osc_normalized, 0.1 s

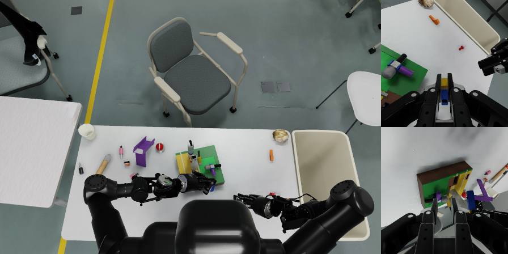R 230 -163 194, 35 60 -72, -35 80 50, 24. L 289 -51 210, 22 -77 -60, -72 -55 43, 12. Camera 28 29 1372, 41 3 -91, 6 -100 0

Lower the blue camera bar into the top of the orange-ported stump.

[0.010, -0.063, 0.008, 0.000, 0.000, 0.000, 0.46, 0.021, 0.022, 0.083, -0.019, -0.065, -0.022, 1.00]
